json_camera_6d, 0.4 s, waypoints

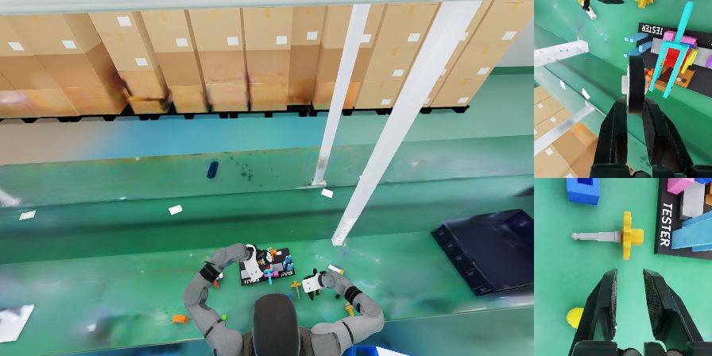R 179 486 1003, -53 42 74, -24 -91 34, 21. L -12 318 881, 55 33 76, -77 54 33, 12. Camera 1129, -1 -66 -75
{"right": {"position": [0.179, 0.486, 1.003], "rotation": [-0.812, -0.007, -0.584, -0.240, -0.907, 0.345], "gripper": 0.021}, "left": {"position": [-0.012, 0.318, 0.881], "rotation": [0.305, 0.775, -0.554, -0.775, 0.540, 0.329], "gripper": 0.012}}

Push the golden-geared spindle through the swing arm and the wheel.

{"right": {"position": [0.160, 0.505, 1.031], "rotation": [-0.727, -0.067, -0.684, -0.236, -0.910, 0.340], "gripper": 0.021}, "left": {"position": [-0.012, 0.318, 0.881], "rotation": [0.305, 0.775, -0.553, -0.775, 0.539, 0.328], "gripper": 0.000}}
